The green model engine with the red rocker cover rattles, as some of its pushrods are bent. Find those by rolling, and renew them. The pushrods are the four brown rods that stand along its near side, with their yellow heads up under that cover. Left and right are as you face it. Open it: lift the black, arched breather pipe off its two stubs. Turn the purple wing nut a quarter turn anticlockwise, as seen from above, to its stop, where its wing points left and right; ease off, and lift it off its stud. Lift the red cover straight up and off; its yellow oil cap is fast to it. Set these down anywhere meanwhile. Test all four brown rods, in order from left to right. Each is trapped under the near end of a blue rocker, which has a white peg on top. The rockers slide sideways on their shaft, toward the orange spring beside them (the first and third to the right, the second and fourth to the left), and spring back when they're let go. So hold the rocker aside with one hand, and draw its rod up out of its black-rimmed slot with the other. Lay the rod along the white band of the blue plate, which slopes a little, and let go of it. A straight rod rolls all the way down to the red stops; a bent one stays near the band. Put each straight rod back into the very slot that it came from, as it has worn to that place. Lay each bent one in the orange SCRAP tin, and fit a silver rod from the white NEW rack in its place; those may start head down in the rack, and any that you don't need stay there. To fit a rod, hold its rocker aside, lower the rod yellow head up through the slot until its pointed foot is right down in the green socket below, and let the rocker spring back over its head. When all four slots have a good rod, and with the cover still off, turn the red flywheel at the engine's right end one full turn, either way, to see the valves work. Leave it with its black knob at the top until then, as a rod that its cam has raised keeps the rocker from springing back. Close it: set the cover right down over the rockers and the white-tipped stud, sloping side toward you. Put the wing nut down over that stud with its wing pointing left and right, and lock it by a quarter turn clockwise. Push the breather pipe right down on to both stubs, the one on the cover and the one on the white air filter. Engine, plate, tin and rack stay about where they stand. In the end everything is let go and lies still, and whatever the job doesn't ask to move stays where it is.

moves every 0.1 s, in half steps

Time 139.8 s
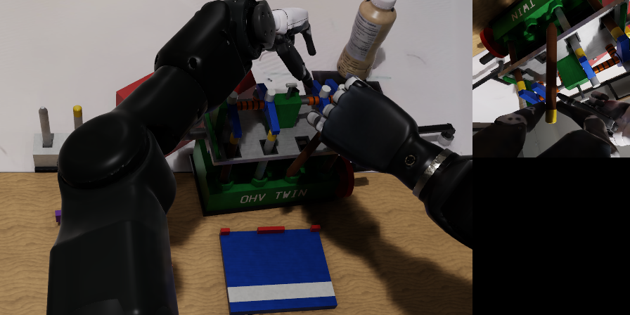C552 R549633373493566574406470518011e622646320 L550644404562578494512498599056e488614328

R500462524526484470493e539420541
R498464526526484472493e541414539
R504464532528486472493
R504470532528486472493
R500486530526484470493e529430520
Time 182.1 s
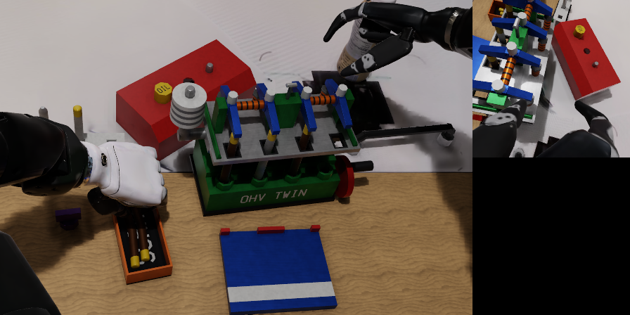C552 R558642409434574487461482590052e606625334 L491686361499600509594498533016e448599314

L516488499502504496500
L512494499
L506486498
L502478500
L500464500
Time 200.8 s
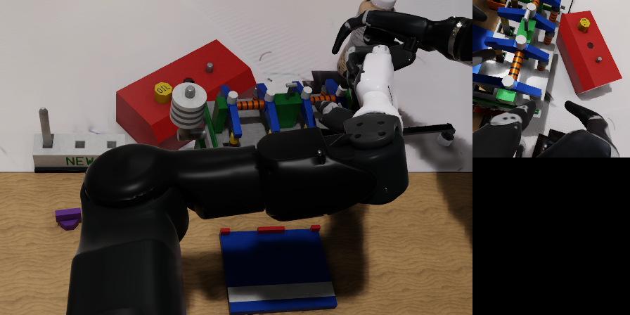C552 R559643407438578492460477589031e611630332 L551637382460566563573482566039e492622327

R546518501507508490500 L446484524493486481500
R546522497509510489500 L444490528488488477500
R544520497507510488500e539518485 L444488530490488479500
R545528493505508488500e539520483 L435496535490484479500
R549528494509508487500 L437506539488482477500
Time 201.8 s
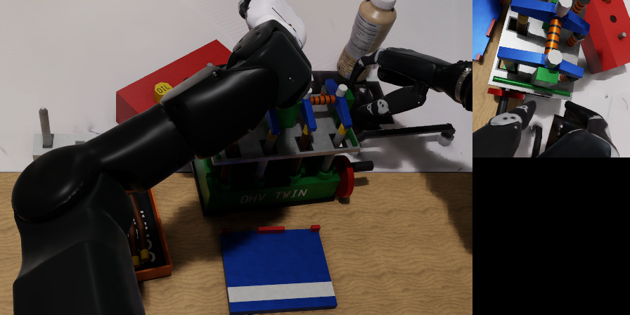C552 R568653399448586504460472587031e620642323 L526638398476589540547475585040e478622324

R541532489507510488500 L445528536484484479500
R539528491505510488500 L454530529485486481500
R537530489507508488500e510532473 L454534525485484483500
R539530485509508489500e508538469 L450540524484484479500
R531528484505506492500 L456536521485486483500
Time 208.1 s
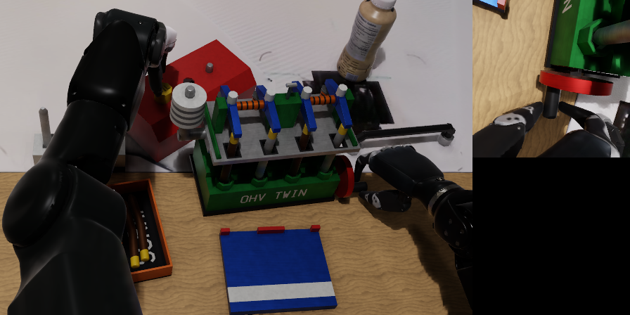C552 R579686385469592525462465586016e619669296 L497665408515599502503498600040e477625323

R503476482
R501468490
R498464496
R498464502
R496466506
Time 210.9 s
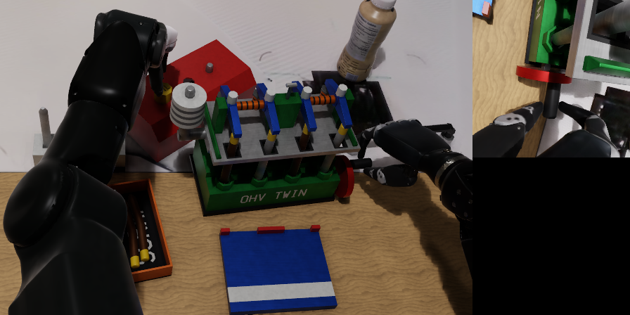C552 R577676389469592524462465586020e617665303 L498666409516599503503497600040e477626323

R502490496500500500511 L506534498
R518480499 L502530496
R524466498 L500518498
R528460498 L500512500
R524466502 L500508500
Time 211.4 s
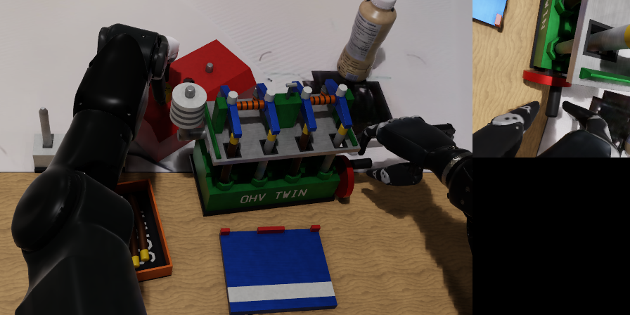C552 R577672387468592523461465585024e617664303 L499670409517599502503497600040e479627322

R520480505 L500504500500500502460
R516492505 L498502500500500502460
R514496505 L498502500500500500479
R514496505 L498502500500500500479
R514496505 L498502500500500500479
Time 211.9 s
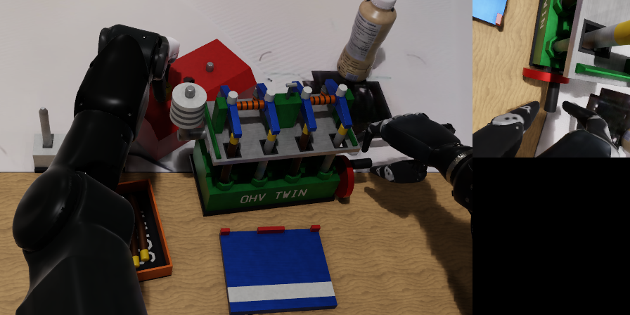C552 R578670387468592523461465585024e618664304 L499670409516599502503497600025e479627322

R514496505 L498494500
R510498505 L496484502502500498490
R506498502 L498478502
L498478502
L500476504
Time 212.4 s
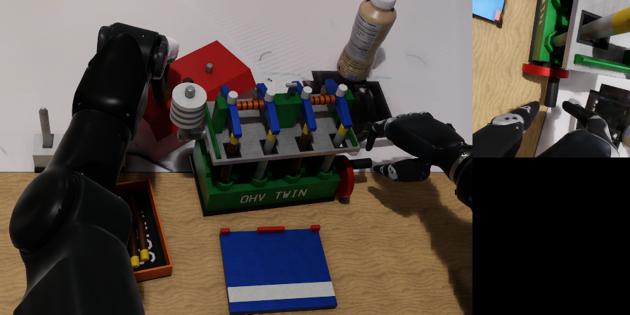C552 R579670387469592524462465586024e618664304 L499670408516599501504498600025e478627322

L502472506
L502470506
L501468508
L501474508
L502480506
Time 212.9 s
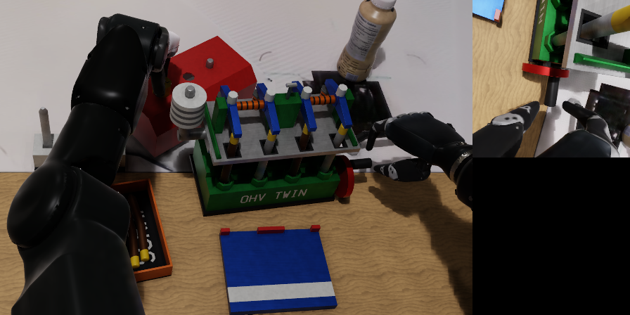C552 R579670387469592524462465586024e618664304 L499667408515599501504499600025e478626323

L502484506
L502486506
L502486506
L502486506
L500488504
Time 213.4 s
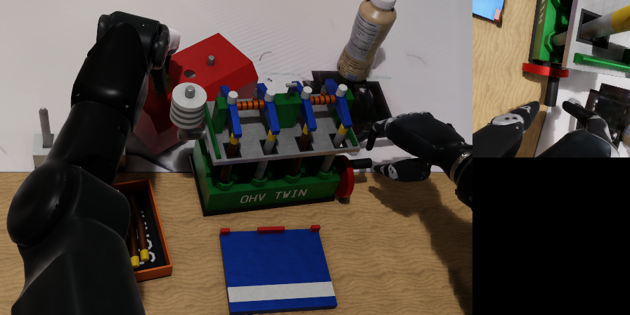C552 R579670387469592524462465586024e618664304 L499666408516599501504498600025e478626323

L500492502
L500496502
hold
hold
L508454503502508500490
L514408507504516500490
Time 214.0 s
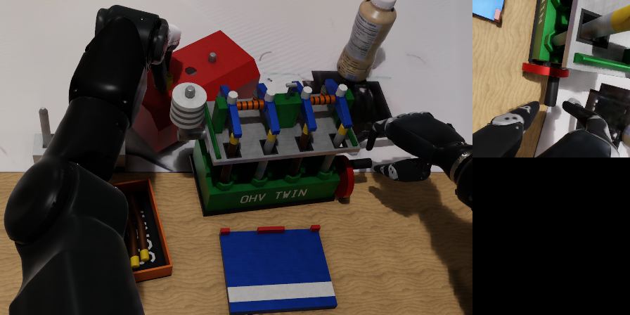C552 R579670387469592524462465586025e618664304 L500661408517599501507498600025e477623323

L517374511510520503490
L517366509510518503490
L524374502508520503490
L526378496508520503490
L535380489506520500490
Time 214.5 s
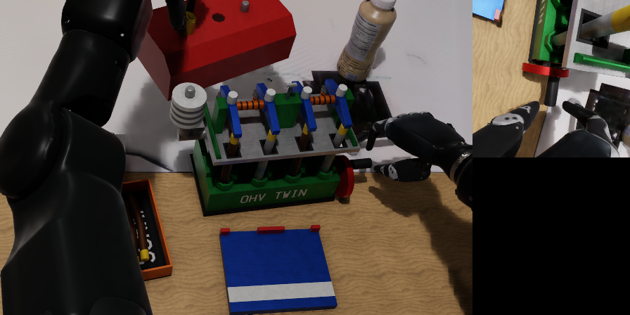C552 R579670387469592524462465586025e618664304 L505633407516599503523494597025e476609327

L539382483506520500490
L550392470504522500490
L557400458504524500490e492442501
L552436448502522502490e480464495
L534468446499514508490
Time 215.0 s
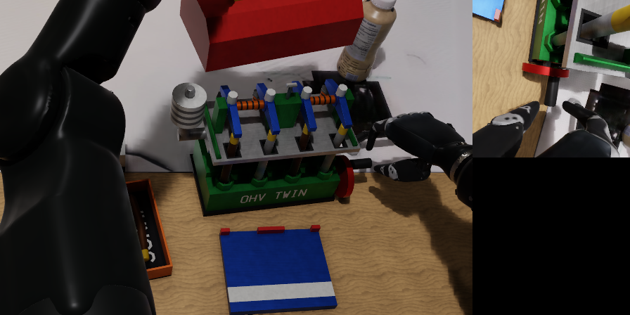C552 R579670387469592524462465586025e618664304 L518611397518598501541492591025e475597328

L532488442496514504490
L523498464498510502490
L521512463498508502490e475496492
L526524452494510502490e467498488
L524530444496514506490
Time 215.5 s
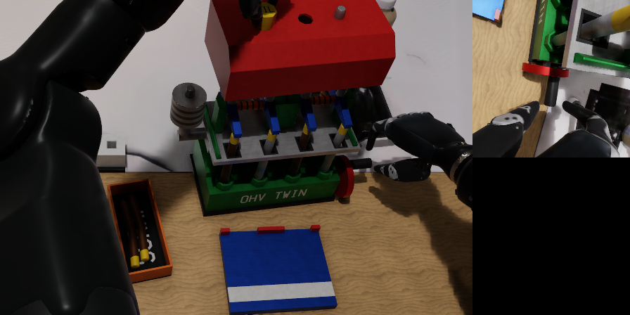C552 R579670387469592524462465586025e618664304 L526611384517598496551495586025e470598326

L515522465498508504490
L503544486
L496562498e477514490
L494568502e473512488
L486548501498498506490
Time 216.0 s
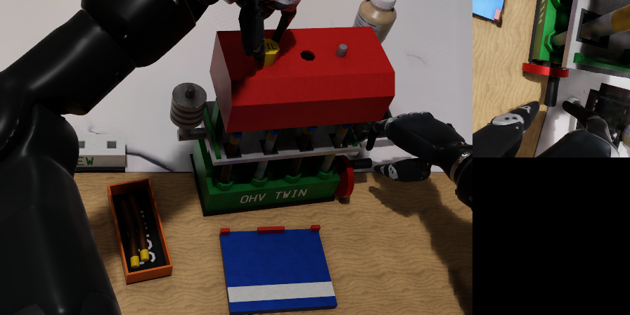C552 R579670387469592524462465586025e618664304 L528621381516599495554496584025e466601324

L492534501
L500532500
L498536500e488504495
L498532500e488498495
L492524499
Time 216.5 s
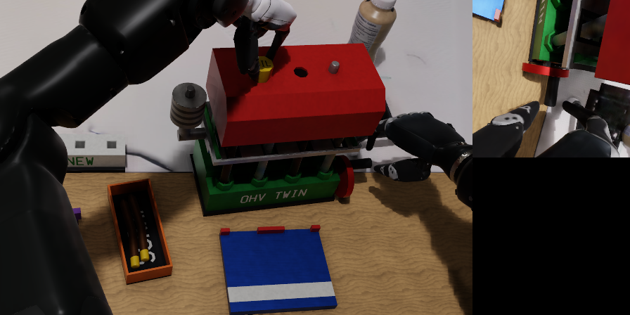C552 R579670387469592524462465586025e618664304 L528628381515599495554496584025e464603323

L494516502
L498520500
L498522500
L498522502
L498516502
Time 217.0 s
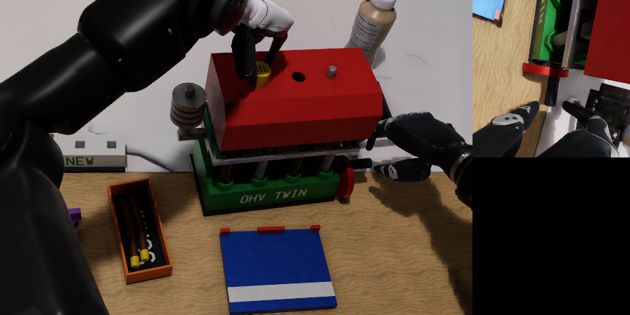C552 R579670387469592524462465586025e618664304 L528630381516599495554495584025e464604323

L496514500e496494498
L496510500e496494500
L496506500
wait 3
L496506502
L494512504498498500490
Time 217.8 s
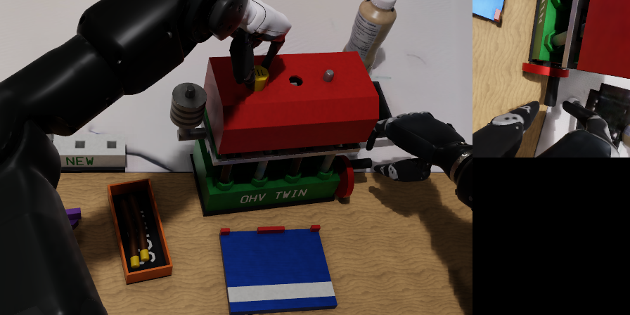C552 R579670387469592524462465586025e618664304 L527632381515599495553496585025e463604323

L496518502
L500522500
L502518502
L500516504
L498518504
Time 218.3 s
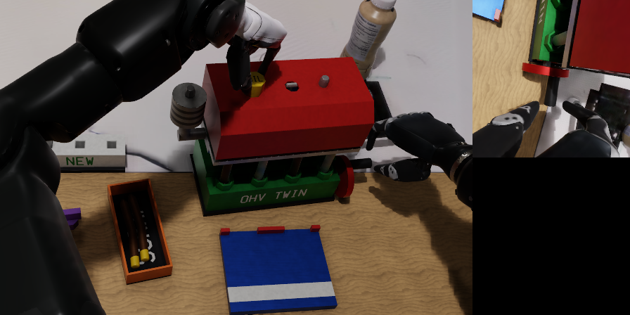C552 R579670387469592524462465586025e618664304 L527635382516599494552497585025e463606322

L498520504
L498518504
L500512502
L500508502
L498508502
L498506500
L498506500
L498506500
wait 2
L500500502500500500524
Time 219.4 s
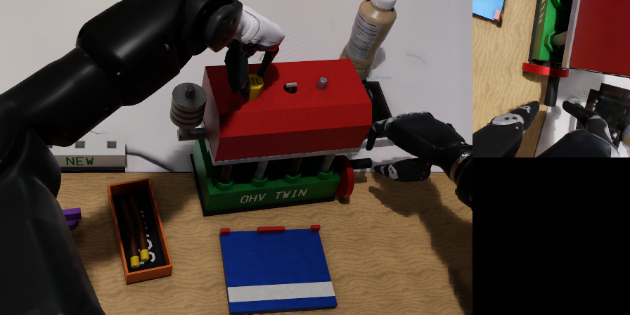C552 R579670387469592524462465586025e618664304 L527637382516599494552496585025e463607322

L500500502500500500524
L500502500500500500516
L500500498500500500506
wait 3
L498492500
L496482500
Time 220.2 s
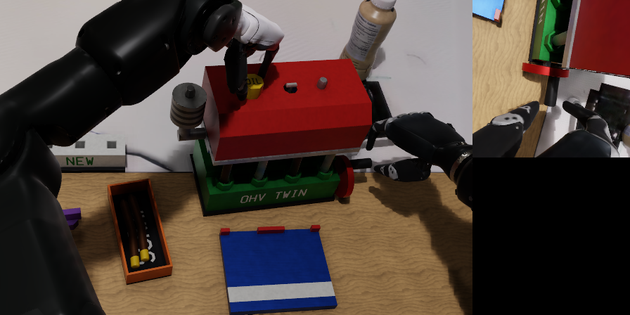C552 R579670387469592524462465586025e618664304 L526637382516599494552496585040e463606322

L494472500
L494464502
L468464496502498500500
L443468488502496502500
L427474485502494504500
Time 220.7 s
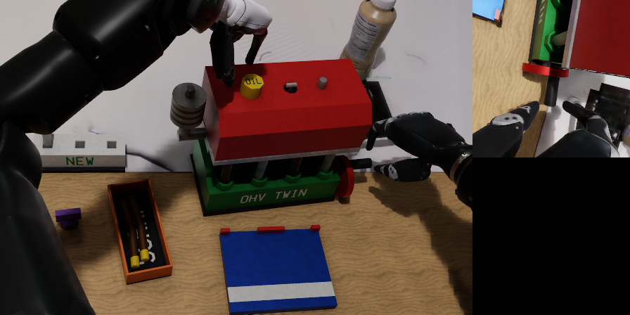C552 R579670387469592524462465586025e618664304 L519630381515599495551496586040e459603320

L425488490504494504500
L422502494504494504500
L422512494502494504500
L432528499502496504500
L440544504502496506500
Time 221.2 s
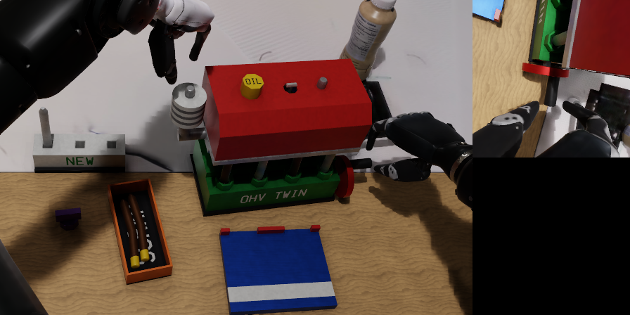C552 R579670387469592524462465586025e618664304 L503632381511599499548495588040e448603313

L442556504500496506500e474514478
L462538501e483506485
L461542489498500504500
L461550479
L452562474498500506500
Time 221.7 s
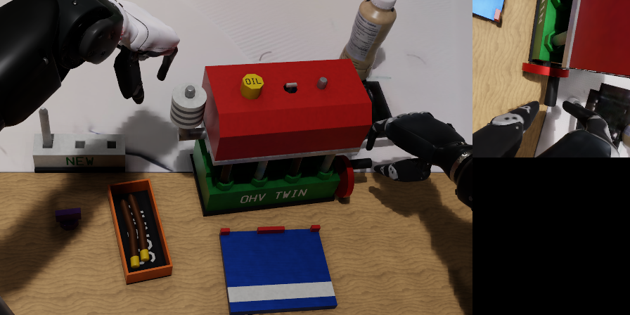C552 R579670387469592524462465586025e618664304 L493642380508600500548496588040e443607308

L452568470498500506500
L458564467
L457566463498502504500
L472544476
L474544474498502502500
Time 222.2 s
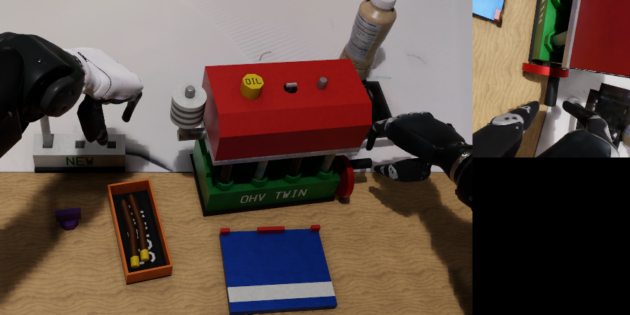C552 R579670387469592524462465586025e618664304 L484656374505600500549498587040e437612300

L470548470502504502500
L461560459
L459566457500502504500
L463568457
L469562458498502504500
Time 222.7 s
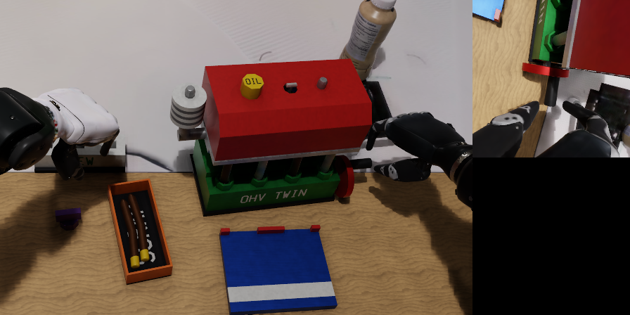C552 R579670387469592524462465586025e618664304 L476668366503600503551496586040e432617292

L476544468
L484534475498502502500
L485532481500504502500
L485532481
L485528481
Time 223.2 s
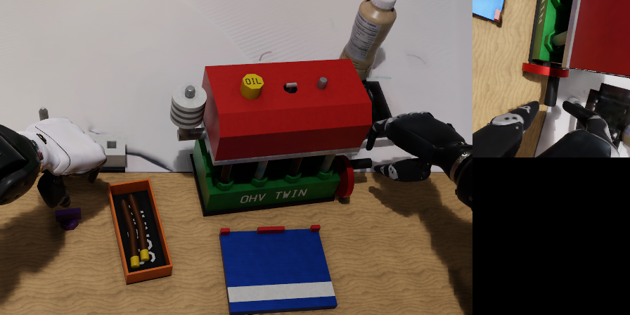C552 R579670387469592524462465586025e618664304 L473676361501600503553497585040e430620287

L485522485500500502500
L489518489
L491516489
L493516489e494490496
L491516489e494488498
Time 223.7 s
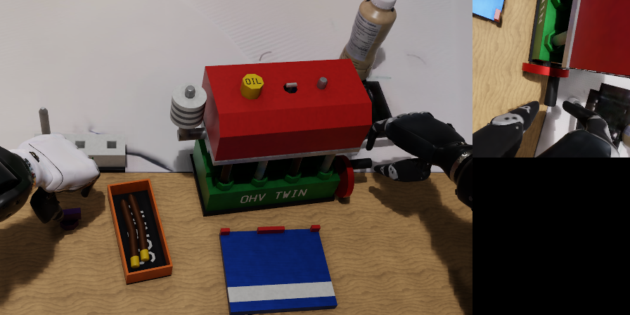C552 R579670387469592524462465586025e618664304 L471681358501600502554498584040e429620285

L489512491500500502500
L492502499
L494502500
hold
hold
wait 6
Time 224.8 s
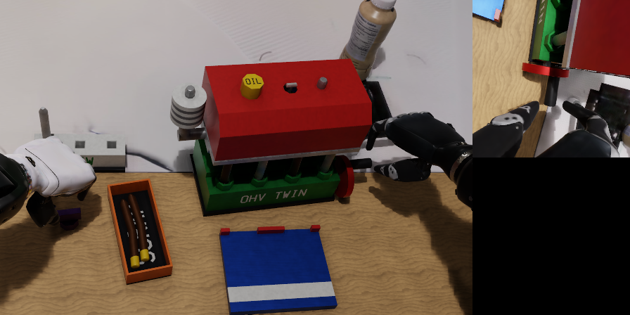C552 R579670387469592524462465586025e618664304 L470682358500600503554497584041e428620285

L502520502
L504540502
L506536496
L508526495
L504520498
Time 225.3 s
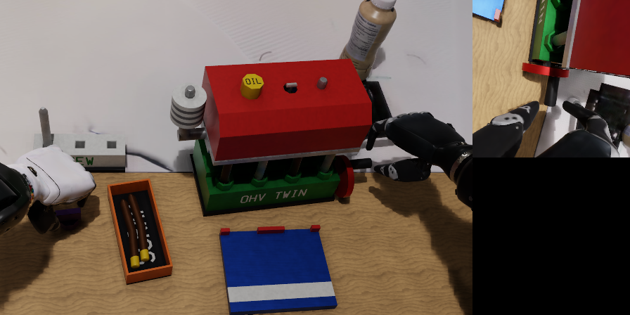C552 R579670387469592524462465586025e618664304 L470687359500600504553497585041e430622285

L502518498
L506516496
L504510498500500500460
L504506498500500500460
L504502498498500500481e500494506
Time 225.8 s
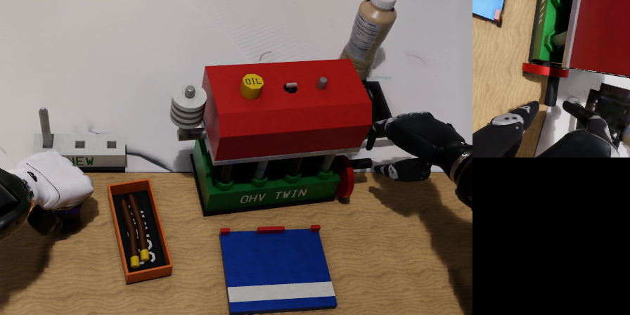C552 R579670387469592524462465586025e618664304 L469689359499600504553497585023e430624285

L504502498498502500481e500492506
L504502498498502500481
L504492498
L502482500
L500468502
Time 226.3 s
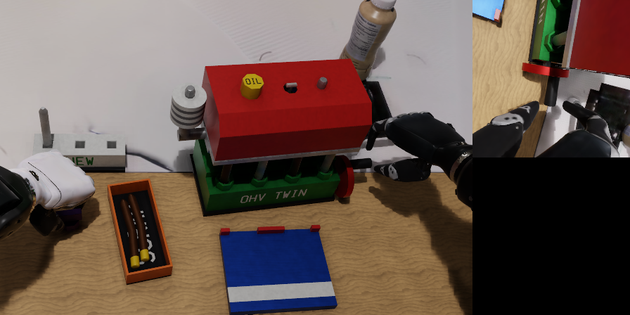C552 R579670387469592524462465586025e618664304 L470688358499600502553499585023e430622286

L500454504
L500466502
L500482504
L500494502
L500496500
L500496500
L500496500
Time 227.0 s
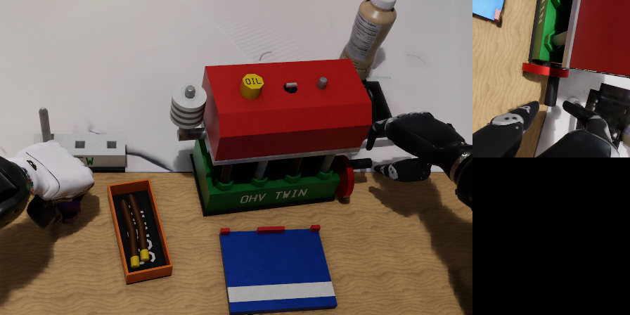C552 R579670387469592524462465586025e618664304 L470684358499600502553499585023e429620286

hold
hold
hold
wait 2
R512502505502500502500 L518476499
R521504510506500504500 L536452497500502498490
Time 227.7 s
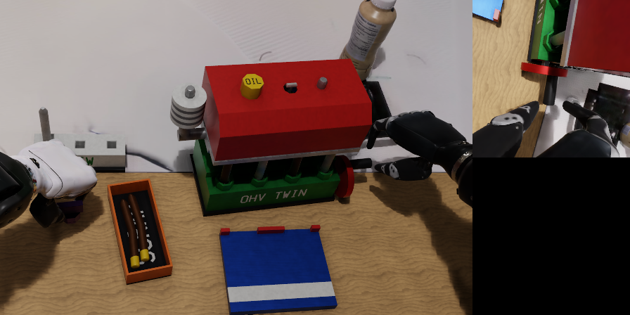C552 R580669388468591526462463585025e619664304 L472681357499600501553500585023e429618286

R531506512506500504500 L548438500502504498490
R524512504 L530456502
R524508506502502502500 L530456502504504498490
R523504508506502504500 L536448499
R531508510506502504500 L546438501502504498490
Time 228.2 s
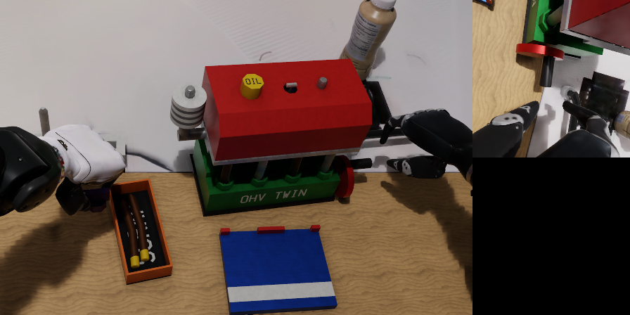C552 R585669391464588530464457583025e622664302 L481670356500600501555499583023e429614288

R524510504 L532456504
R522510506502502500500 L532458504
R519508511506500504500 L542450501
R525510514506500506500 L554438502502504498490
R521510508 L540454505504504496490
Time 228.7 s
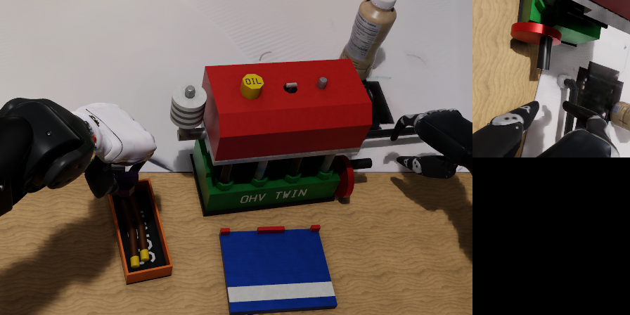C552 R590670393462586534466453581025e625664301 L490658356501600501557499582023e431610293

R519510509504502502500 L537456509
R519508513508502505500 L544452507502502498490
R525512514506502504500 L558440508502506498490e527496538
R518512507 L539458509e520504528
R517510509504502504500 L543460513
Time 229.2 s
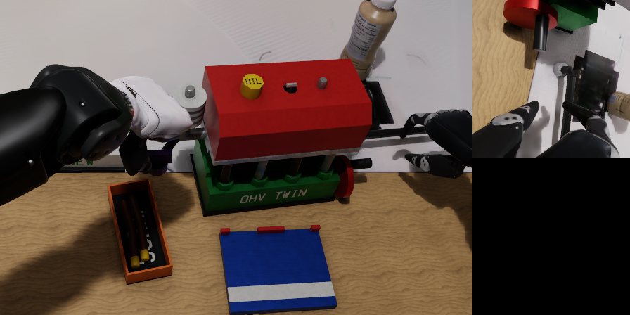C552 R594671397459582539469447579026e627664300 L498648356501600501558498581023e435608299

R517508513506500506500e524492498 L547456516
R523512516506502506500e528488500 L558442522
R521512510 L541460517
R519508509502502500500 L543464521
R515506515506500504500 L548466526500500498490
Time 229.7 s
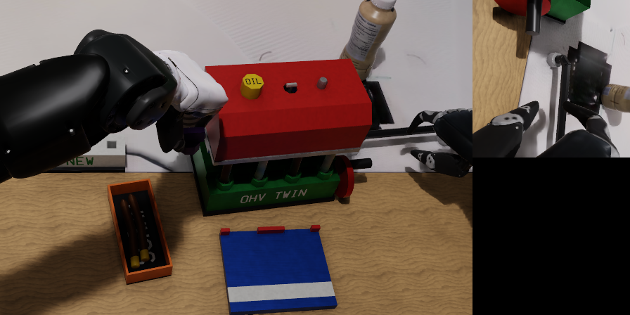C552 R598672400456579544472442577026e631662300 L508639360501600501558498581023e442605307

R519508517508502507500 L566458529e552490550
R519508517508502507500e520486505 L568464535e558490550
R519508517506502504500e523484508 L569470543
R525510518506502502500 L567472545502498500490
R517504513 L542482529
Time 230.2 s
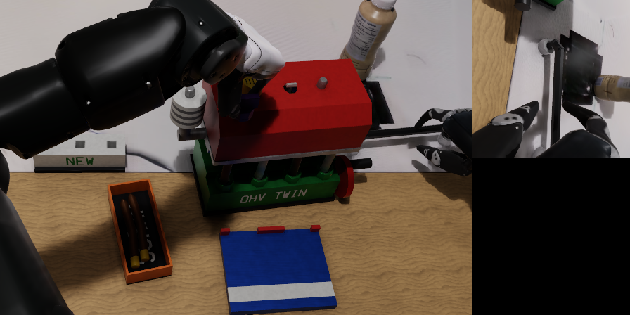C552 R603674404453573549477436573026e633660301 L523632368503600501559497581023e455602318

R511508511504502502500 L542490531
R511506515506502504500 L547496546502496502490
R511510515506502504500e515484511 L557498548
R507506511e519482509 L548496532502500502490
R511508509502500500500 L532502530502498502490
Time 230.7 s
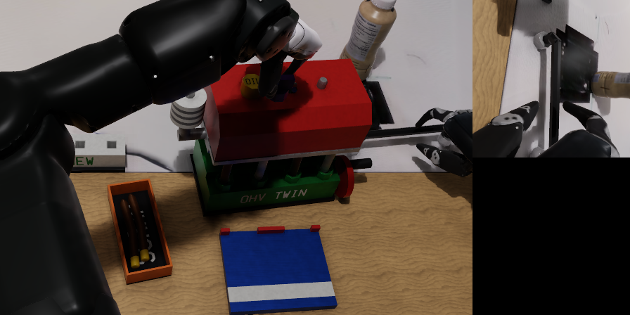C552 R604675407451569553480432570026e635658303 L533631376501600501557498582023e467600325

R513504511504502502500 L524508532
R507504509 L522508532502496502490
R504504506502500502500 L522506524
R502502506e513486509 L519506519
R502504504502500502500e516484507 L513504517
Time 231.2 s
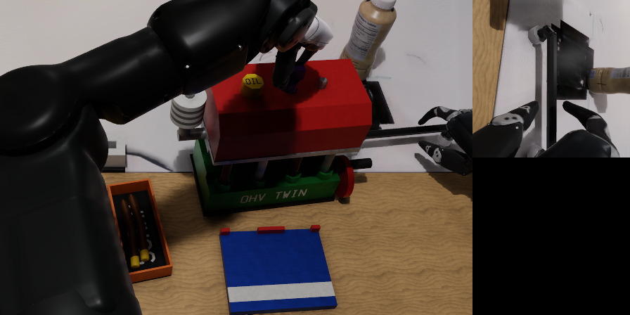C552 R605676408449566555482430569026e636656304 L537633382500600501555499584023e473600327

R508502505 L511504517
R510502507 L511504517502498500490
R506502506502502500500 L511504517
R504502504 L511506515
Re508490505 L507502511
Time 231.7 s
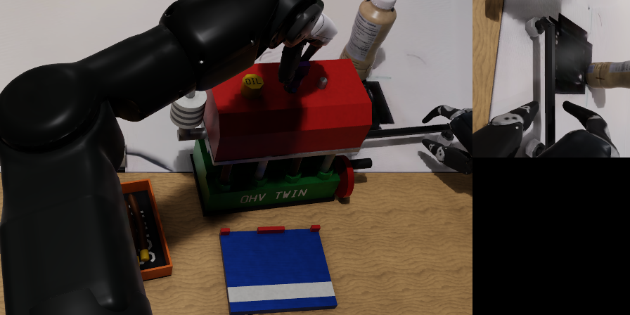C552 R607676409450566556483429568026e637655305 L539633385501600502554498584023e476600328

Re510492505 L504502504
R504500502 L502500504
R506498502
hold
hold
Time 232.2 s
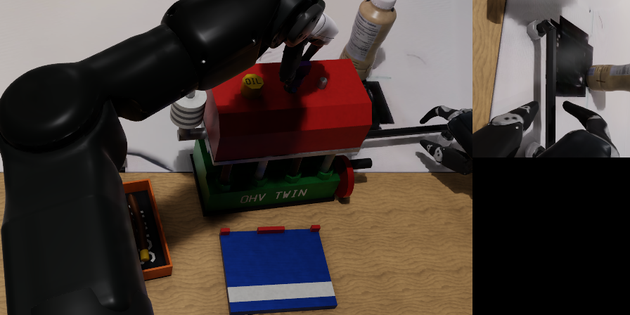C552 R606677409450566556482429568026e638654306 L539633385500600502554498584023e477600328

hold
hold
hold
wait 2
L500506498500496502490
L498510494500494502490
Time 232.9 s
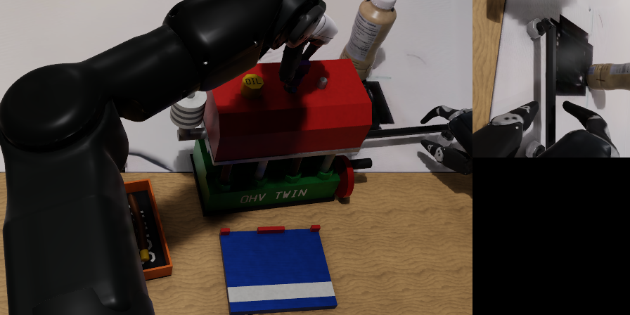C552 R607677409450566556483429568026e638654306 L539634386500600503553498585023e477600328

L500516494
L500518494
L500518496
L500516500
L500516502
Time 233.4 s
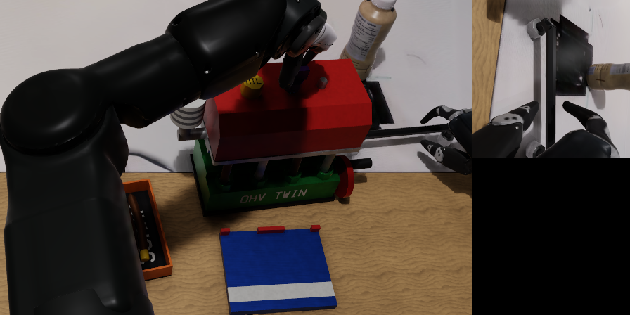C552 R607677409450566556483429568026e638654306 L539636386499600503552497585023e477601328

L500520502
L500516500
L500508498
hold
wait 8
L498502500498500500526
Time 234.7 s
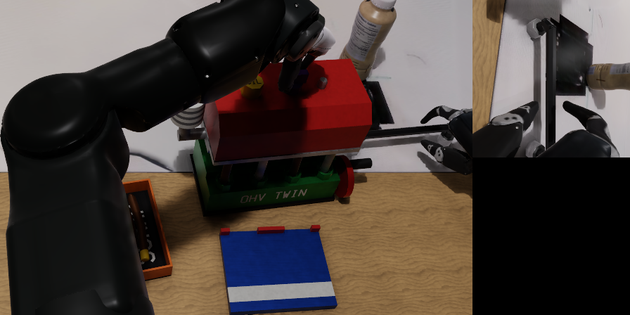C552 R607677409450566556483429568026e638654306 L540638386500600503552498585024e478602328

L498502500498500500526
L500502500500500500518
L502496500500500500506
L502494500
L502496500
hold
L498482496500504500500
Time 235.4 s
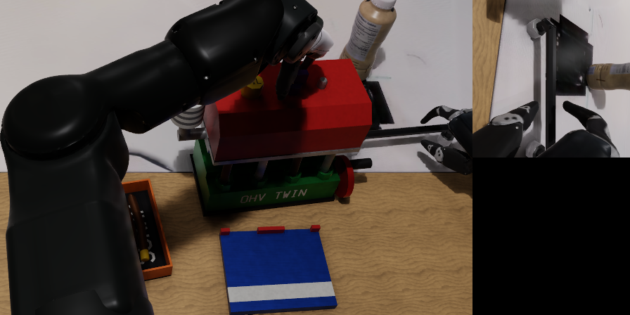C552 R607677409450566556483429568026e638654306 L539639386499600502552499585040e477603328

L495466492502506500500
L495472490
L497486488
L505498486
L509500487
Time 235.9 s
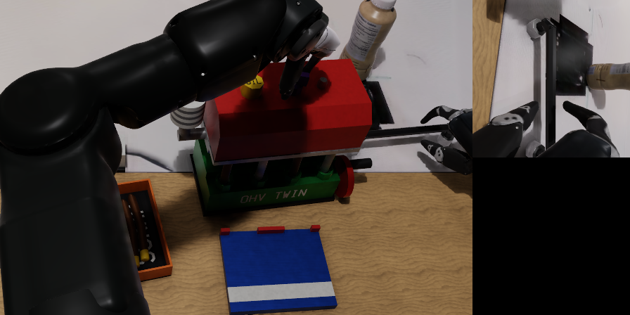C552 R607677409450566556483429568026e638654306 L540635382499600502555499584040e476601328

L505500486
L501500486
L497500486
L493500485
L489498487
